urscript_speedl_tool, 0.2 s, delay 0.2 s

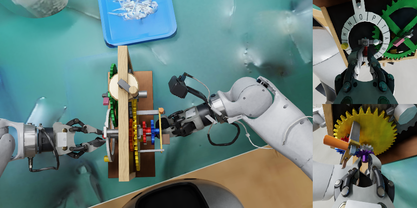R 7 819 74, -92 19 -35, -3 84 54, 18. L -135 790 63, 93 35 7, -2 -16 99, 9. Camera 946, 0 98 18, 100 0 0

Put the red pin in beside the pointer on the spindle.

speedl(in_tool([0.000, 0.000, 0.000, 0.00, 0.00, 0.00]), a=5) # right
rq_move(225) # right
speedl(in_tool([0.003, 0.002, 0.003, 0.00, 0.07, 0.01]), a=5) # left
rq_move(246) # left
